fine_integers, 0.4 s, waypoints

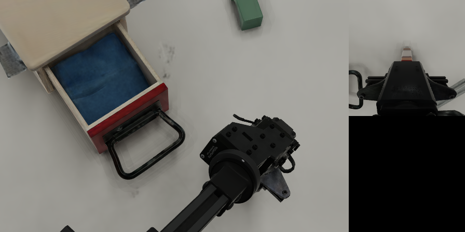R 230 -162 66, 1 -1 -100, -63 -78 1, 17. Camera 84 -86 766, 29 3 -96, 11 -99 0
23007,-16226,6579,29560,-10378,138,1687

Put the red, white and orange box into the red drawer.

22990,-16133,7642,29539,-10381,224,0
